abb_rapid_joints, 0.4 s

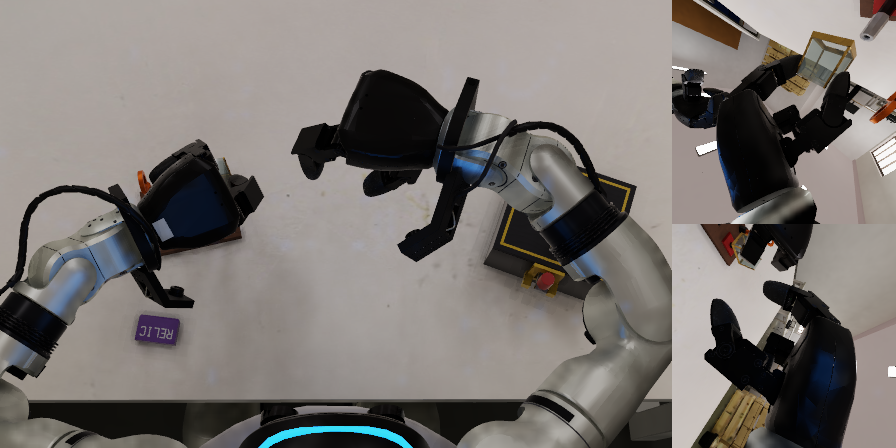R joints -61 -55 52 4 1 -29 18, 294 -20 197, 5 35 -94, 15 93 35, 42, tips 3 59 132, 1 112 128, -40 44 61. L joints -26 64 -38 -9 68 -23 20, 329 124 95, 64 3 -77, -13 99 -7, 40, tips -4 -61 132, -5 -108 134, -41 -42 56. Camera 0 -15 874, 34 0 -94, -2 -100 -1
T_ROB_R: MoveAbsJ [-60.7,-55.5,51.8,4.1,0.9,-29.4,18.5], vmax, fine, tool0;
T_ROB_R: g_MoveTo 42.4;
T_ROB_R: Set_thumb [3.3,58.7,132.4];
T_ROB_R: Set_index [0.9,111.6,128.4];
T_ROB_R: Set_middle [-40.2,44.3,60.9];
T_ROB_L: MoveAbsJ [-25.7,64.4,-37.9,-9.4,68.2,-23.5,20.3], vmax, fine, tool0;
T_ROB_L: g_MoveTo 39.7;
T_ROB_L: Set_thumb [-4.2,-61.3,132.0];
T_ROB_L: Set_index [-4.5,-107.6,134.3];
T_ROB_L: Set_middle [-40.8,-41.9,55.8];

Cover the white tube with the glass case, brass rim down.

T_ROB_R: MoveAbsJ [-67.9,-52.6,57.4,6.6,13.1,-12.7,31.2], vmax, fine, tool0;
T_ROB_R: g_MoveTo 33.0;
T_ROB_R: Set_thumb [3.7,60.6,132.2];
T_ROB_R: Set_index [1.2,110.2,128.2];
T_ROB_L: MoveAbsJ [-22.4,62.8,-38.9,-10.1,76.7,-16.5,18.4], vmax, fine, tool0;
T_ROB_L: g_MoveTo 0.0;
T_ROB_L: Set_thumb [-4.2,-61.0,132.0];
T_ROB_L: Set_index [-4.6,-108.0,134.4];
